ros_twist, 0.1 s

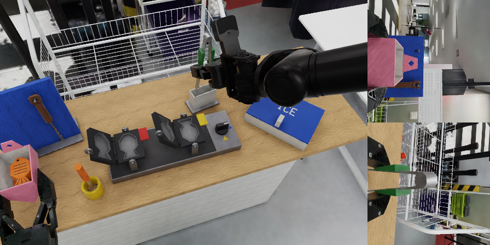R 692 -153 263, 81 5 -58, 7 -100 2, 33. L 492 332 271, 98 7 19, 7 -100 0, 69. Camera 155 77 835, 53 -17 -83, -30 -95 0

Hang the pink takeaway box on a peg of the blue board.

right_twist: {linear: {x: 0.000, y: 0.000, z: 0.000}, angular: {x: 0.00, y: 0.00, z: 0.00}}
right_gripper: {position: 0.032}
left_twist: {linear: {x: 0.073, y: 0.041, z: 0.000}, angular: {x: -0.01, y: 0.12, z: 0.04}}
left_gripper: {position: 0.028}
